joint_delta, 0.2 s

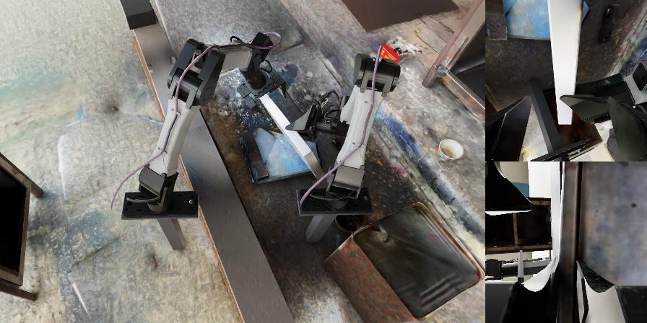R joints -16 132 36 40 -73 22, 299 -161 338, 42 87 -25, 9 -32 -94, 17. L joints -34 132 98 -37 16 -65, 364 -96 394, 11 -40 -91, 43 -80 41, 87. Camera -387 54 1296, 50 -4 -86, -3 -100 3

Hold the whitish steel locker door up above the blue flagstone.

R509518498556521489483 L499516502504503499501
